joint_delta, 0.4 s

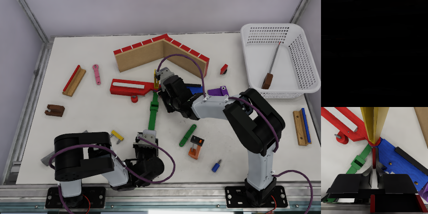R joints 41 110 60 7 7 6, 365 -11 19, 63 39 -67, 53 -85 0, 10. L joints -78 107 22 53 -69 -29, 211 54 19, 98 -10 -18, 11 99 2, 24. Camera -177 -14 929, 50 3 -87, 0 -100 -3

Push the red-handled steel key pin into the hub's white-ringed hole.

R501496503512506499490 L497499500500500499476
